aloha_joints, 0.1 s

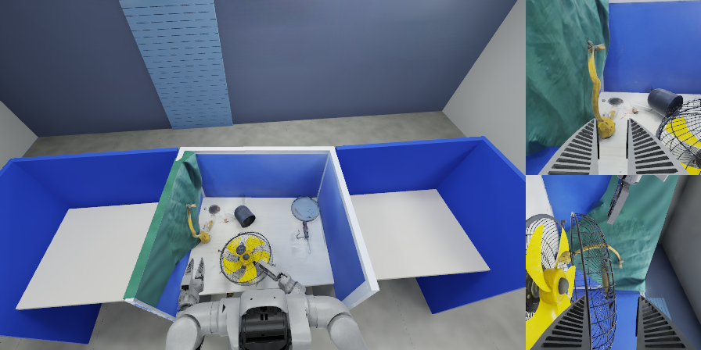R joints -127 -27 -1 -124 -90 29 -32, 269 6 236, 65 76 6, -3 -5 100, 65. L joints 156 11 -20 -149 -23 -4 0, 302 332 245, 94 3 -34, 3 -100 -1, 39. Camera -115 -13 1421, 63 -1 -77, -5 -100 -3
[2.714, 0.186, -0.356, -2.605, -0.401, -0.070, 0.007, 0.33, -2.209, -0.470, -0.023, -2.167, -1.567, 0.505, -0.552, 0.54]

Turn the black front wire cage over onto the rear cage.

[2.714, 0.186, -0.356, -2.605, -0.401, -0.070, 0.007, 0.34, -2.211, -0.476, -0.016, -2.158, -1.574, 0.502, -0.543, 0.55]
